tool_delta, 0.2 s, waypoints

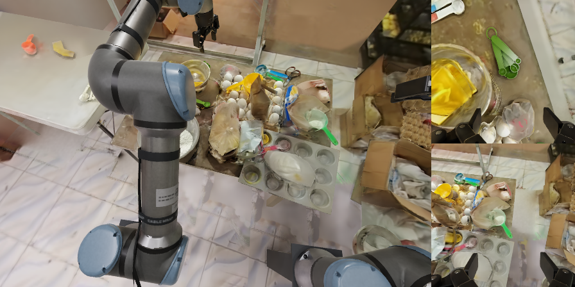R 406 345 266, 7 88 46, 99 0 -14, 87. L -58 592 787, 4 100 3, 59 -5 81, 88. Camera 756, -4 89 45, 100 4 0

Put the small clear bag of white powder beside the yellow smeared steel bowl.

L454539573505501488500
